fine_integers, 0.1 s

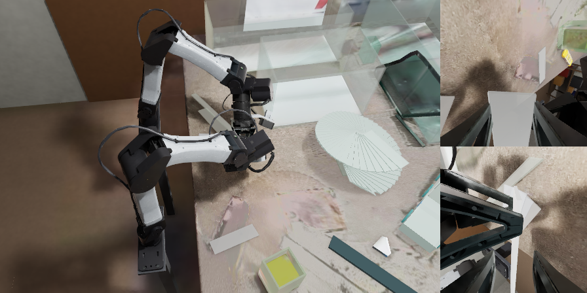R 274 -14 124, -1 69 -72, 1 -72 -69, 41. L 320 6 115, -3 -70 -72, 2 -72 70, 44. Camera 159 -673 1082, 7 58 -81, 99 -12 0
27432,-1402,12417,-23740,-242,108,4104,31955,623,11453,23706,97,-473,4398

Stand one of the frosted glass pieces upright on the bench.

27153,-895,12020,-23725,-221,296,3996,32239,599,11757,23682,38,-310,3276
